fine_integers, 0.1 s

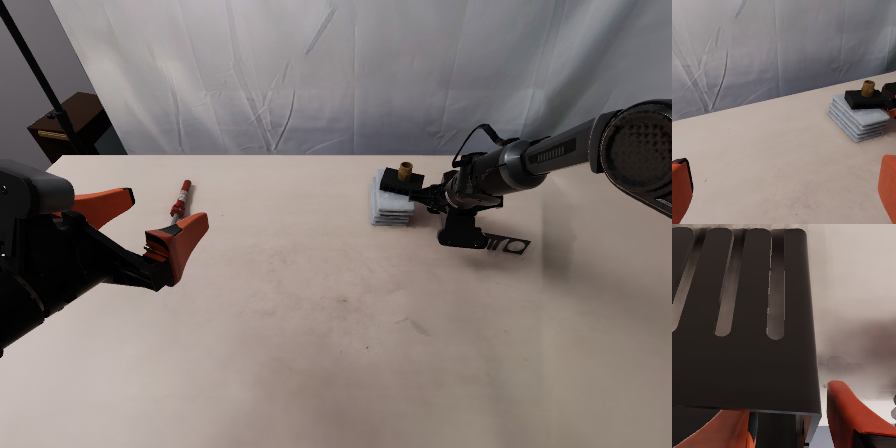R 498 -238 32, 63 -11 -77, 15 99 -1, 38. L 255 182 245, 89 -40 -21, -41 -91 0, 99. Camera -15 -9 493, 71 -1 -71, -1 -100 0
49786,-23844,3206,1837,24409,-843,3842,25458,18162,24472,22023,-4707,17817,9933

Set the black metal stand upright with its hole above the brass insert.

49787,-23841,3206,1828,24412,-843,3331,25457,18156,24469,22021,-4682,17801,9936
